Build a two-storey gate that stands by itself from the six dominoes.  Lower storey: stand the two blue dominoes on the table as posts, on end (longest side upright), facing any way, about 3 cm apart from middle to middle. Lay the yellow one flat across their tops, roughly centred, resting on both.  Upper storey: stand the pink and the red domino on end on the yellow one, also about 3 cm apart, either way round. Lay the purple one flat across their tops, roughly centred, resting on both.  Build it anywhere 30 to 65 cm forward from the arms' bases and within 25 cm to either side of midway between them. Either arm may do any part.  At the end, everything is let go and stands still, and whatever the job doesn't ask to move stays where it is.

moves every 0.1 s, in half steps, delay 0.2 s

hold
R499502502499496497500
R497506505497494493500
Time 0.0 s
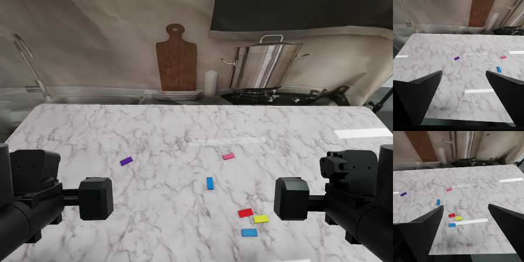C547 R555588297500564577600502498087 L442589298499566576600499502085

R495506509497490489500
R493506512498488485500
R495508513498484480500
R492510516496480479500
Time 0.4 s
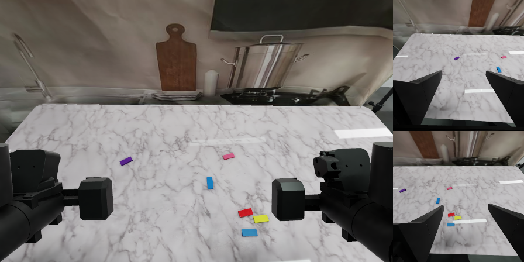C547 R554590298499566575600497504086 L442589298499566576600499502085

R491512518496478476500
R488514521496476472500
R487516522497472470500
R486516524495470469500
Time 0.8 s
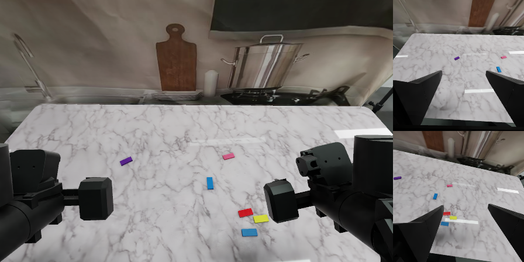C547 R552592302498568573597483518086 L442589298499566576600499502085

R485522526495468466500
R484522527496464465500
R484524527494462464500
R481524528495462462500
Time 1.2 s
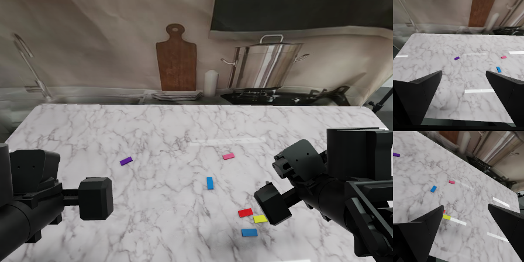C547 R549596307497571570584464540086 L442589298499566576600499502085

R476526528496460460500
R476532528496456460500
R476534528496454460500
R474534528496454460500
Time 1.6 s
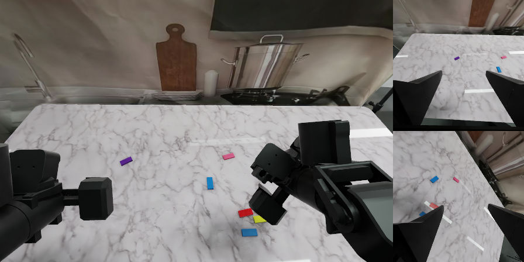C547 R545602312496575566558447563086 L442589298499566576600499502085

R471534529494454459500
R472536527494452459500
R473538526496450460500
R471540525496450460500
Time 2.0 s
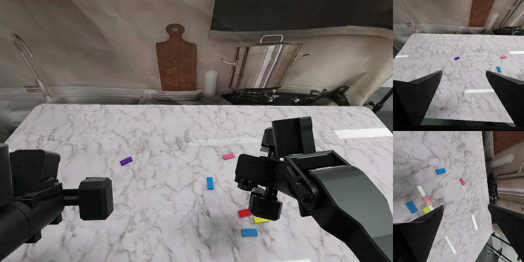C547 R539609318495578562518440578086 L442589298499566576600499502085

R469540524495450462500
R469542521495450462500
R469542521497450463500
R470542519497450463500
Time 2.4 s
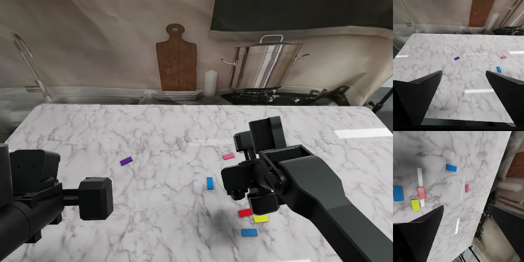C547 R533617323495582557474444579086 L442589298499566576600499502085

R470540519496450465500
R472542516496450467500
R473542514496452467500
R469540512497454470500
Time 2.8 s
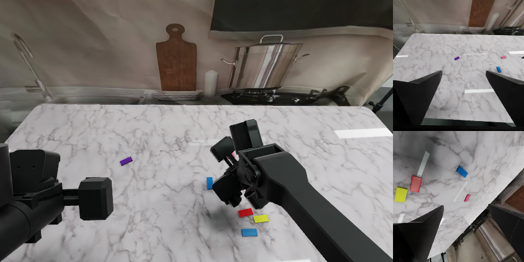C547 R527626327495585552436457564086 L442589298499566576600499502085

R472540511496456472500
R476538509498458473500
R477536507498460476500
R477534507497462477500
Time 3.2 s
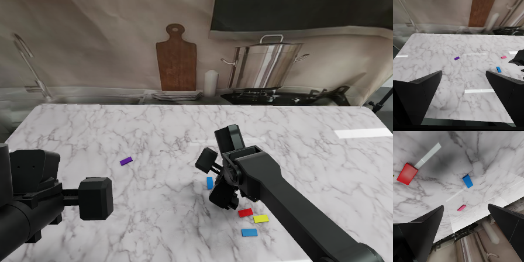C547 R521635329495588548412474540086 L442589298499566576600499502085

R480532507496466479500
R483526506498468480500
R485526502499472483500
R485522502499476486500
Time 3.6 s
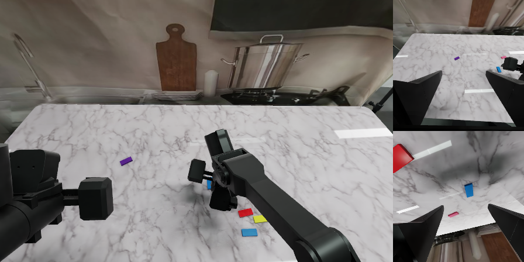C547 R517642330496589545402488516086 L442589298499566576600499502085

R489518503499480490500
R492514502498484492500
R495510501500488493500
R497506501500494496500
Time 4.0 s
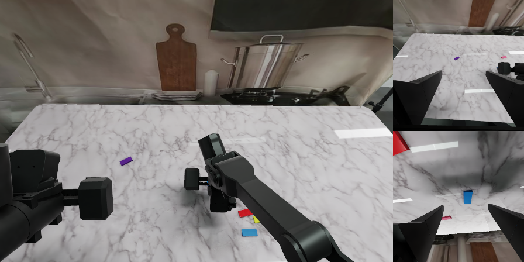C547 R514646330497590543400497499086 L442589298499566576600499502085

hold
hold
hold
hold
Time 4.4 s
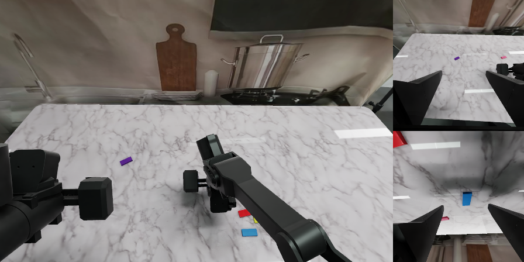C547 R513647330497590543400499495086 L442589298499565576600499502085

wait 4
R499502502500500500460
R497506501500500500460
R496510502498500499469
R495508501498500499491
R495506501500500500508
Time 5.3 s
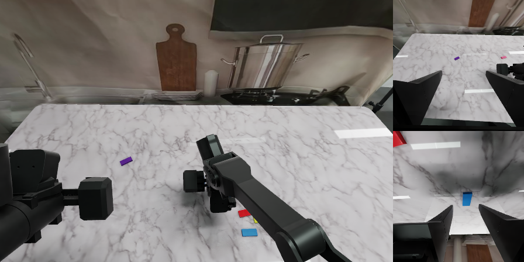C547 R513648331497590543400499495041 L442589298499565576600499502085

R496508500
R496508502
R495508501
R495510501
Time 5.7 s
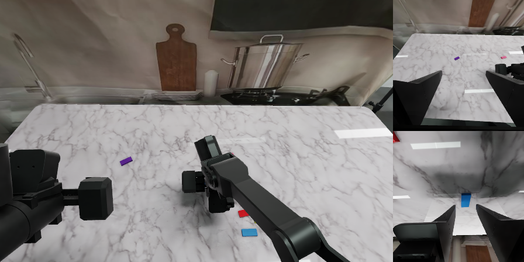C547 R512649331497590543400500495039 L442589298499565576600499502085

R496506502
R499506502
R500506500
R500510500
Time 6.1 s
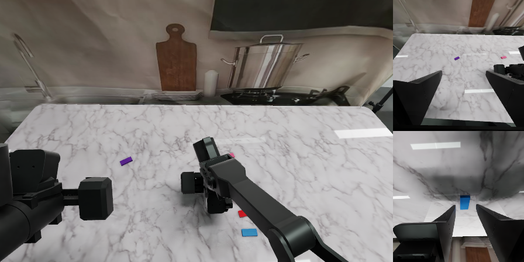C547 R511650331497590542400500495039 L442589298499565576600499502085

R500508500
R500510500
R500508500
R498508499
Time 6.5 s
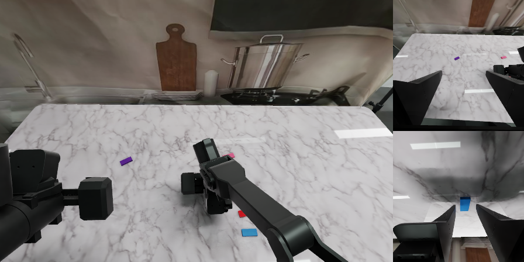C547 R511652331497590543400500495039 L442589298499565576600499502085

R500510500
R500508500
R501510498
R500508500
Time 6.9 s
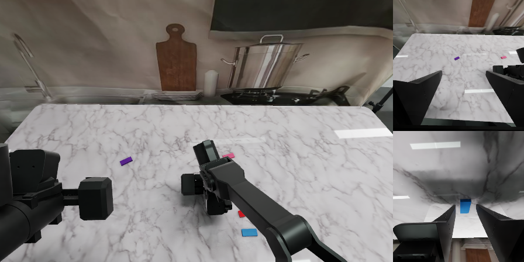C547 R511653331497590543400500495039 L442589298499565576600499502085

R499508502
R500500500
R500500500
hold
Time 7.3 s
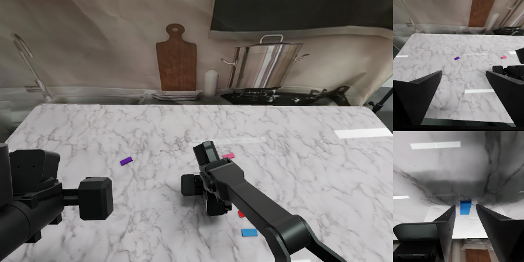C547 R511654331497590543400500495039 L442589298499565576600499502085

hold
R500502500500500500495
R498502499500500500495
R500502500500500500495
R499504497500500500495
R501502498500500500495
R500502500498500499495
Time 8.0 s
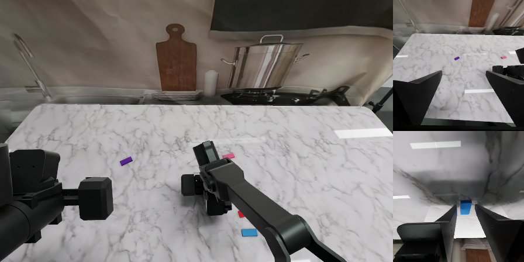C547 R512654331498590543400500495030 L442589298499565576600499502085

R500502500498500499495
R498502499500500500495
R500502500499500502495
R498502499499498502495
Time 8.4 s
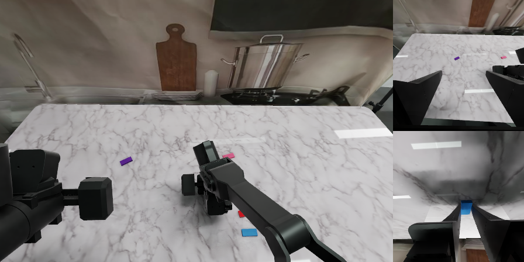C547 R512654331498590543400501495020 L442589298499565576600499502085

R501502498500500500495
R500502500500500500495
R498502499500500500495
R500482500500500500508
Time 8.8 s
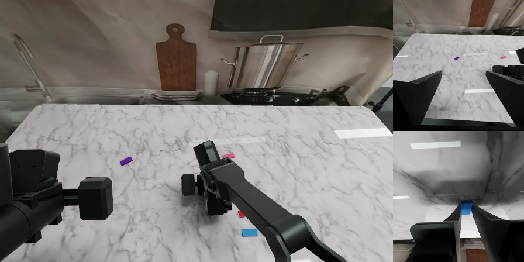C547 R512654331498590543400500495017 L442589298499565576600499502085

R500462500
R495458501502514508500
R492464502507526516500
R488472500508532521500
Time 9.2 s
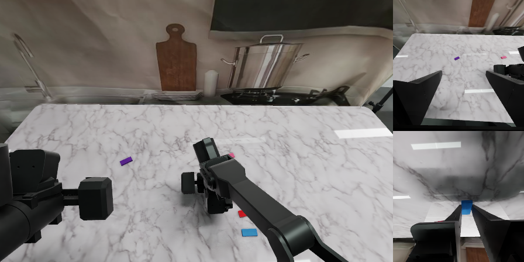C547 R512650331498590543400499496017 L442589298499565576600499502085

R490474501508534521500
R487472502508534521500
R483472501508532521500
R484472500507530523500
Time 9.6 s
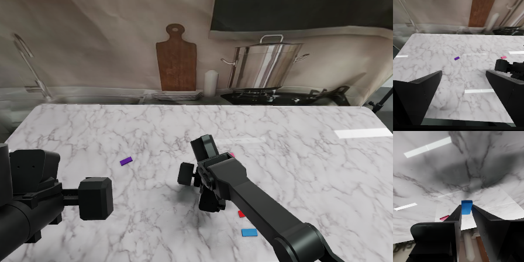C547 R510644331497588548403486518017 L442589298499565576600499502085

R486472501507530523500
R484474500506532525500
R483474501506532525500
R483470501506530525500
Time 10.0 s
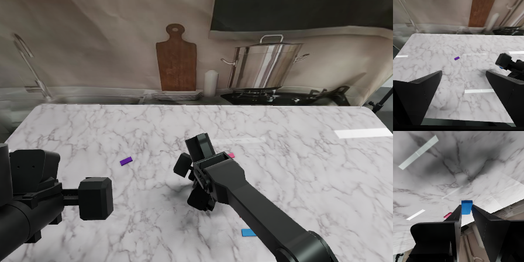C547 R507639332495584554412471538017 L442589298499565576600499502085

R485470502506530525500
R482468503508530526500
R481470500507528527500
R490482501504516516500
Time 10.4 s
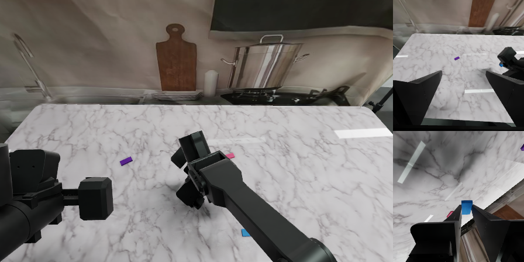C547 R503634332494581559428456554017 L442589298499565576600499502085

R499492502503506507500
hold
hold
hold
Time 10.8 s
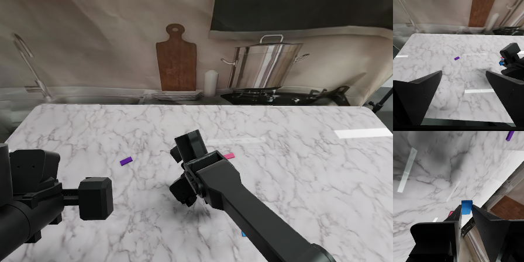C547 R501631332493578562438448559017 L442589298499565576600499502085

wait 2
R499498502
R499502502501504503500
R496506502500510507500
R493508503502514513500
R492510505503518518500
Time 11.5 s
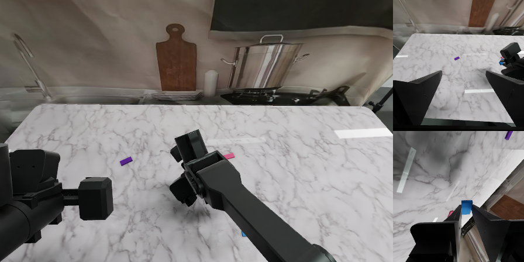C547 R501630333493578562440447560017 L442589298499565576600499502085

R490512505504522521500
R490512508503526525500
R490514508504528528500
R489516507505530531500
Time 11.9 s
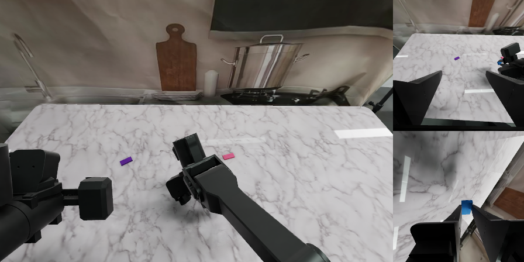C547 R500632333492575565456439566017 L442589298499565576600499502085

R490518505505532534500
R487518506505532538500
R489518507506534541500
R488518504505536543500
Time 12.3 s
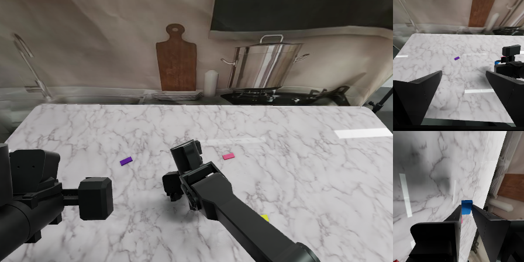C547 R498635335491571570486430570017 L442589298499565576600499502085

R488518504505536545500
R487516502506536548500
R488516500506534548500
R490514501505534550500
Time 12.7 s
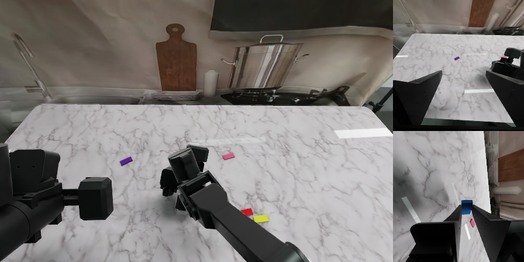C547 R496639336490565576525428565017 L442589298499565576600499502085

R491516499503532549500
R490516497503532549500
R491514495505530550500
R493514496503528549500
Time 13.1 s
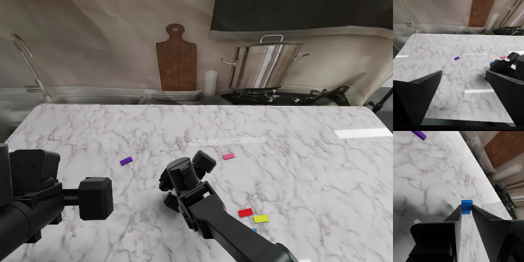C547 R494642336489558581562440551017 L442589298499565576600499502085

R494512494503526546500
R496508495504524544500
R495508492503522542500
R494506494501520540500
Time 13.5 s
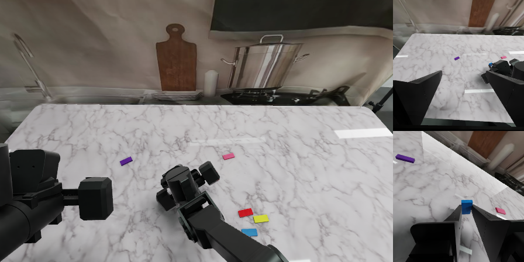C547 R492644335488551585587463534017 L442589298499565576600499502085

R497508493502516536500
R499506495502514532500
R499506495501512526500
R499506497501510522500
